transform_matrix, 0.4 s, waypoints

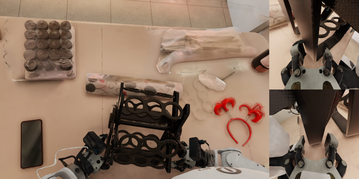R 183 -46 70, 22 95 -21, 92 -27 -29, 71. L 219 143 67, 58 -72 -39, -71 -67 20, 57. Camera 149 199 859, 33 -18 -93, -5 -98 17
right matrix: 0.337 0.916 0.219 0.183 0.128 -0.275 0.953 -0.046 0.933 -0.294 -0.210 0.070; gripper: 0.071
left matrix: 0.402 -0.712 0.576 0.219 -0.161 -0.674 -0.721 0.143 0.901 0.197 -0.386 0.067; gripper: 0.057

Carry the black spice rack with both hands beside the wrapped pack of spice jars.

right matrix: 0.379 0.818 0.433 0.184 0.106 -0.504 0.857 -0.041 0.919 -0.279 -0.278 0.067; gripper: 0.072
left matrix: 0.403 -0.709 0.579 0.220 -0.167 -0.679 -0.715 0.146 0.900 0.191 -0.392 0.065
